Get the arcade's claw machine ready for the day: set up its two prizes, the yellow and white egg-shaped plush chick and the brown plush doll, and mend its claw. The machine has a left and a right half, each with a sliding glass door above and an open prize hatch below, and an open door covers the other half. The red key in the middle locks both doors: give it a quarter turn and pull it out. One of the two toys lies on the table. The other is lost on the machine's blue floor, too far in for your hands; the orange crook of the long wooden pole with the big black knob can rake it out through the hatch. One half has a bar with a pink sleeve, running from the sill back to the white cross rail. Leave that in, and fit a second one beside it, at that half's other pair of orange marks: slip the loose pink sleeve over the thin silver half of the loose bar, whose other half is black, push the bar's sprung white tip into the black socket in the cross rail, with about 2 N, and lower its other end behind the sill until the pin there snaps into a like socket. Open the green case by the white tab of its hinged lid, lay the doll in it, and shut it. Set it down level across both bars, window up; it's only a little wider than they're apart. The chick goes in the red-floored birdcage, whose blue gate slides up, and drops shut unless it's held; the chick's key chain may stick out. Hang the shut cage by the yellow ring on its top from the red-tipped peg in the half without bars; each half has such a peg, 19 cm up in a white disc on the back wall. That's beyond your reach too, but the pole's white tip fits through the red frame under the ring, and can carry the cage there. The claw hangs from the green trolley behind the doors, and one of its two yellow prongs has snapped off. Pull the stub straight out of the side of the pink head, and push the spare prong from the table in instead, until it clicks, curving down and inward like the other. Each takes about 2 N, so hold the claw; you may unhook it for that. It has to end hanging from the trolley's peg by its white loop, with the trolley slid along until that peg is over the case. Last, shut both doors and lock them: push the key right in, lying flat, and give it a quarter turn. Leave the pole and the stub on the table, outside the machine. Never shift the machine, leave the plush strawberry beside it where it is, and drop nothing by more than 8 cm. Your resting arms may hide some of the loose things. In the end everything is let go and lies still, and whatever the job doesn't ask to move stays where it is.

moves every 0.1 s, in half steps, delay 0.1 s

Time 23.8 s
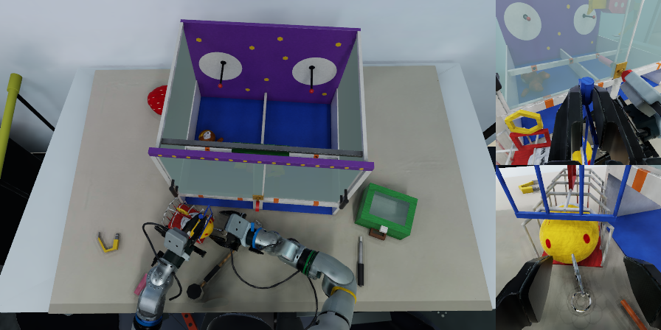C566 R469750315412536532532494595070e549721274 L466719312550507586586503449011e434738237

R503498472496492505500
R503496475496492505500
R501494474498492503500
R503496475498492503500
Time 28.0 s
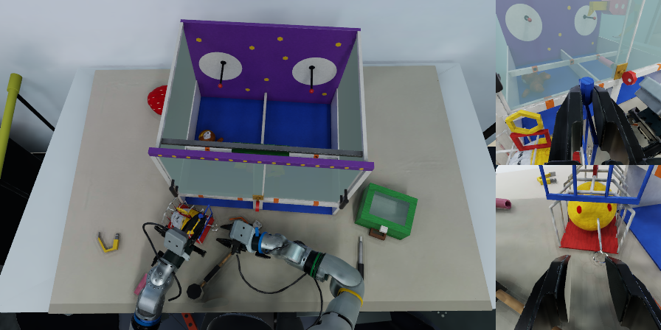C566 R473750308411539523524497597034e554720272 L466719312550507586586503450010e432737236

R536466498497530500500 L500548500e503502472
R544462507496540499500 L499562502
R544460507497542498500 L498562503
R545460505497542498500 L498564503
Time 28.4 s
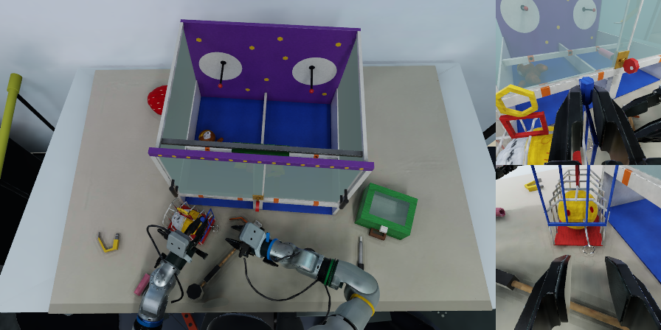C566 R480745309416540538540497592034e561717269 L467727312551507586586501449010e433737232

R547462507497542498500 L498564503
R549464508496542499500 L499542502
R549464508495542496500 L500518500
R549464508495544496500 L500502500502500504527
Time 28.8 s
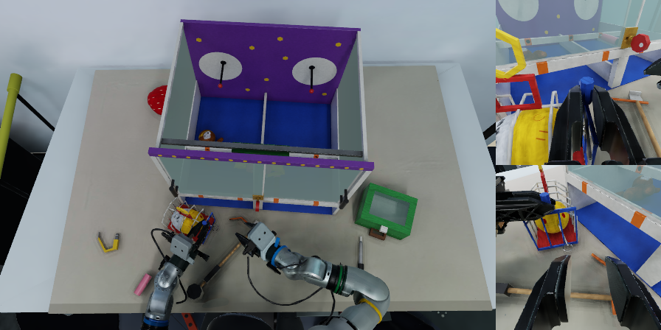C566 R489738311430542557562497578034e566714266 L467737312550507586586502450010e436739229

R550466509495544496500 L500500500502500501527
R542468513497544498500 L499500502502500501520
R537472517497544498500
R526480519495544496500
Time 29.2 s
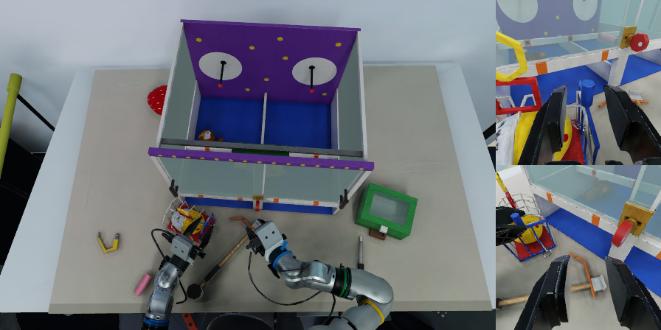C566 R497732313448544573580497559034e566712266 L467737312551507586586503449035e436739229

R521486522495544496500
R514492525495546496500 L498470496
R513496529494546498500 L496440492
R512502521495532496500 L499444492
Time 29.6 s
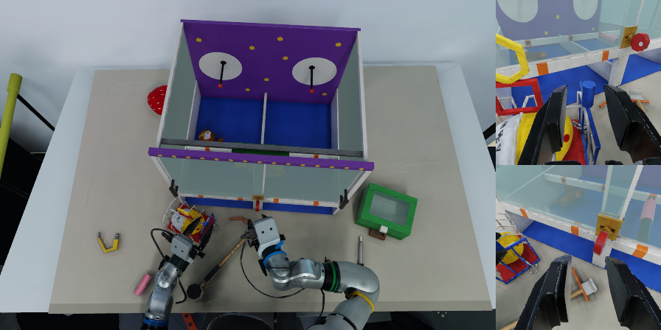C566 R499728317467546582593498538034e559714272 L466735312550508586586504449036e435739229

R514502522495534496500 L499440492
R511500525495538496500 L496432492
R506500519497528498500 L497446493
R512508524507528497500 L500444497493504503500
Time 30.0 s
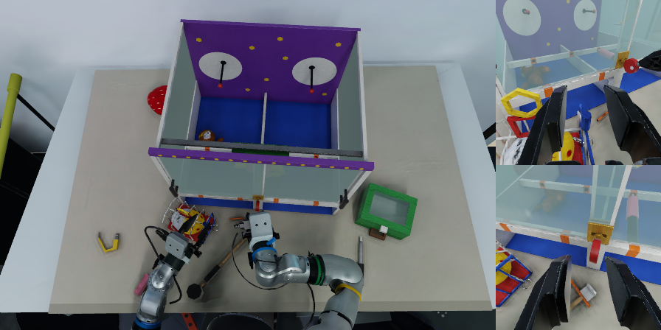C566 R500728320484549586598498520034e551716276 L466723311551507586586504449036e431736233

R510514527516528499500 L499436502487506508500
R507508525516522499500 L500450500490508507500
R511510525518524498500 L498480499481510509500
R509510529521526498500 L494496505475514514500
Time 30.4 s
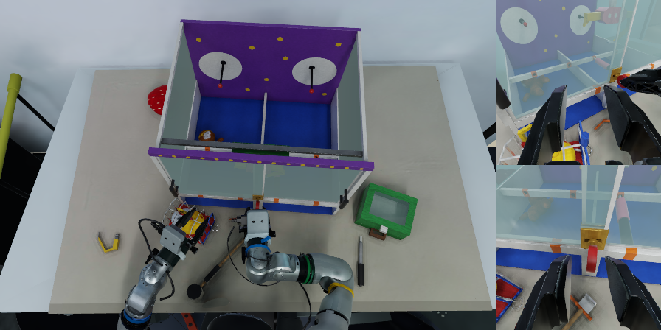C566 R501730324495544590600497507034e546719277 L466713311554512583584505445036e426731242

R508506523518522498500 L481492516473516517500e456426545
R513496517512514497500 L469496519470514515500e458420534
R506500505504504498500 L445500525486500502500
R503498502 L435500525499490492500
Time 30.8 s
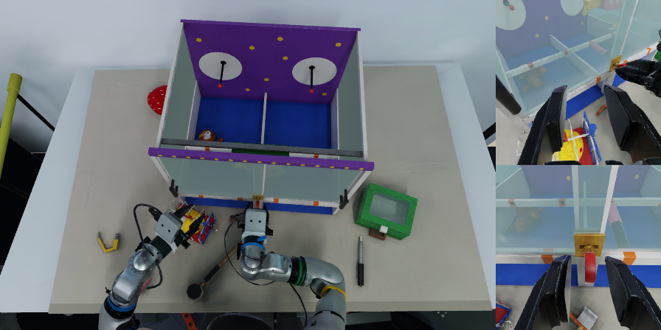C566 R502731327504537593600496497034e543723275 L463712314559530575578505437036e420721247

R503498502 L430498526511482488500
R503498502 L450484521515486493500
Re494516488 L458486517513488495500
Re492518487 L461488514511488495500
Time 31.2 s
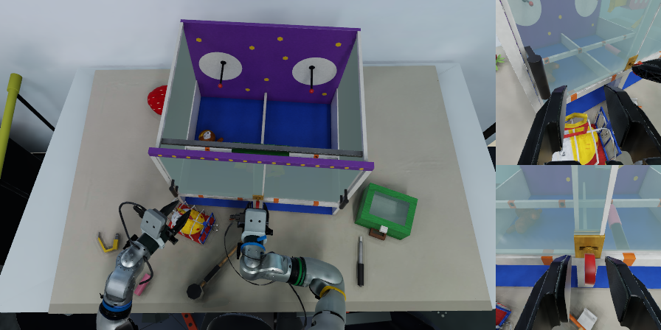C566 R502731327505537593600496497034e542724274 L454713317555525579582502442036e420722244

L459492512511488495500
R502496501 L465490512510490497500
L470490511508492496500
L473492510507492497500
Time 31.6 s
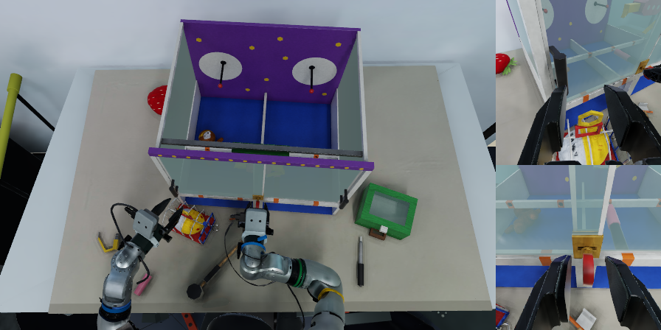C566 R502731327505537593600495496034e541726273 L450713318552520583585503447036e420723242

Re491516489 L474494509507492497500
Re491518486 L474494509507494497500
L475492507507494497500
L479492505504494498500
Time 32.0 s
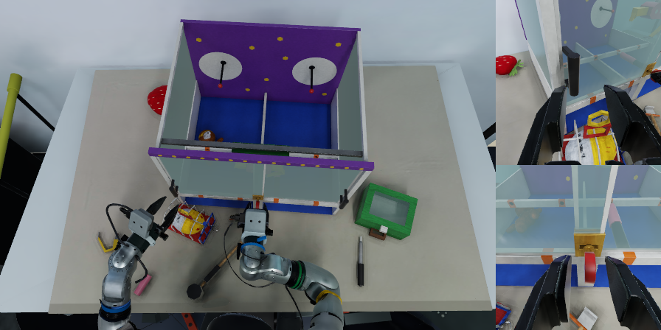C566 R502731327505537593600496497034e540728272 L447713319550517585586502449036e421724242

L486492502
L490494503
L492496501
L492496501
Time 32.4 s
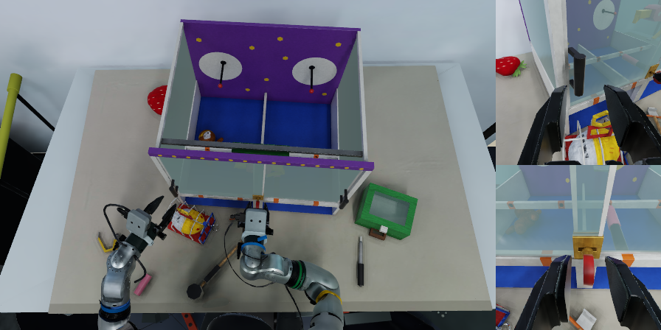C566 R502730327505536593600495497034e540728272 L446713320549516586587502450036e421725241

L493494503
L493494503
L496496502
hold
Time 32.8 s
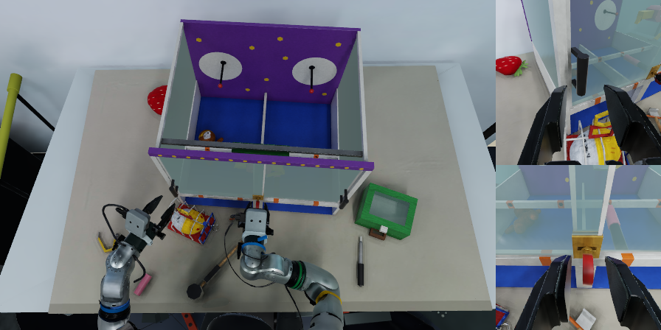C566 R502731327505536593600495497034e541728272 L445713320548516586587502451036e421725241

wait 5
Re513478517
Re519462528
hold
R498510496
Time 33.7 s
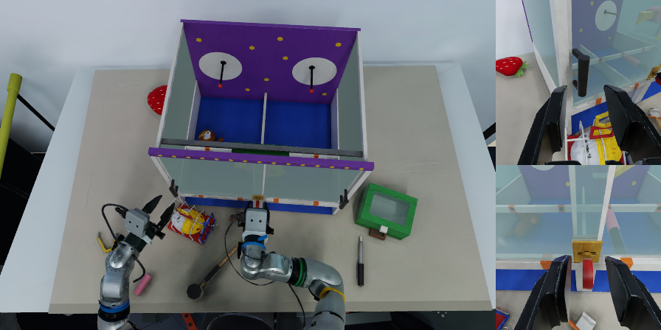C566 R502730327504535594600496497034e542725274 L444712320548516586587502451036e421724242

hold
R506498505
R505496504
R502496501
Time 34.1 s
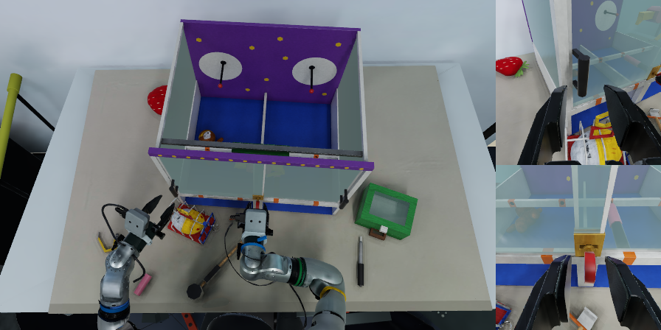C566 R502731327504537593600496497034e543724274 L444712320548516586587502451036e421724242

hold
hold
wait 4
R500502503500500503495
R502506504500500503495
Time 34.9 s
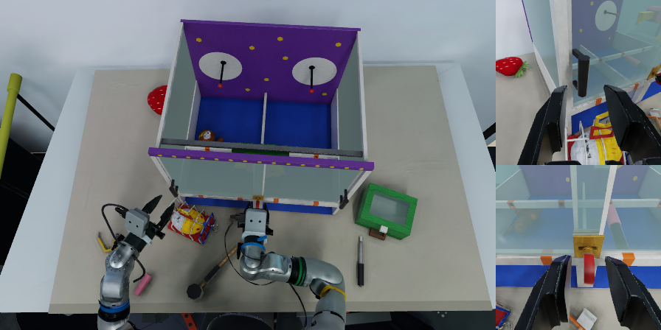C566 R502731327505537593600496497033e543724275 L444712320548516586587503451036e421724242

R502506504500500503468
R505504504500502500470
R503502502500502500484
R502504501500500500492
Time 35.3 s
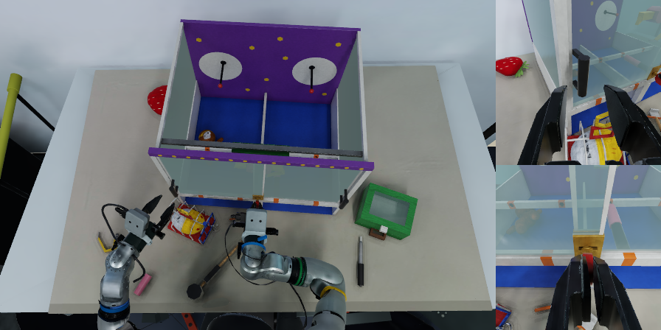C566 R502731327504537593600497497008e543724274 L444712320548516586587503451036e421724242

R502504501500500500493
R502502501500500500493
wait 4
R502502501501500516493
R502502501501500533493
R499502502503500544493e509534467
R499502502503500547493e505536462
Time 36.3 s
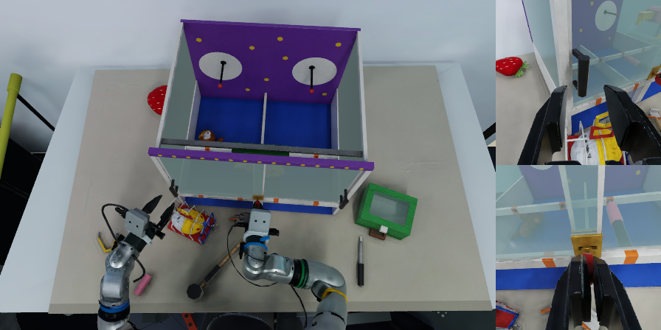C566 R502731327500536593600508497008e544726272 L444712320548516586587503451036e421724242

R500502503503500547493
R496500502503498547493
R496500502503498547493
R496502502505498545493
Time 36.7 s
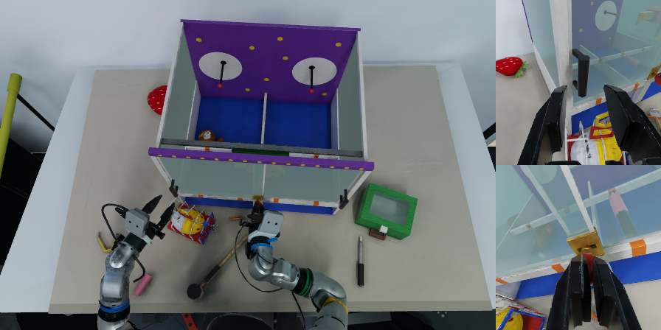C566 R502731327491533594593537496008e545731266 L444712320548516586587503451036e421724242

R496502502505498545493
R496502502503498544493
R496500502502498546493
R494500501503498547493
